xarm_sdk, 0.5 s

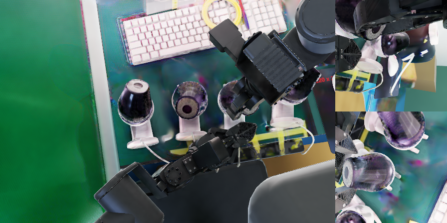R 265 -88 117, -9 -6 -99, 45 -89 1, 60. L 212 -90 82, 32 -88 -36, -94 -34 -1, 0. Camera 153 116 832, 17 -3 -98, -16 -99 0
right.set_servo_cartesian([265.4, -88.1, 117.2, 179.4, 6.2, 26.6])
right.set_gripper_position(472)
left.set_servo_cartesian([212.1, -90.1, 81.5, -179.1, -69.2, -70.8])
left.set_gripper_position(0)

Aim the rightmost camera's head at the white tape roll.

right.set_servo_cartesian([256.6, -73.2, 114.2, 177.0, 5.6, 0.2])
right.set_gripper_position(385)
left.set_servo_cartesian([209.1, -87.8, 77.7, -179.7, -67.4, -70.3])
